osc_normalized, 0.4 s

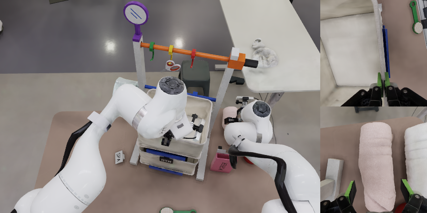R 621 -412 113, 34 -2 -94, -5 -100 0, 86. L 417 -45 378, 3 -1 -100, -97 26 -3, 6. Camera 3 -10 1233, 55 0 -84, -1 -100 0

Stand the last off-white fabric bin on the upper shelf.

[0.000, 0.000, 0.000, 0.000, 0.000, 0.000, -1.00, -0.001, -0.002, -0.051, 0.000, 0.000, 0.000, 1.00]
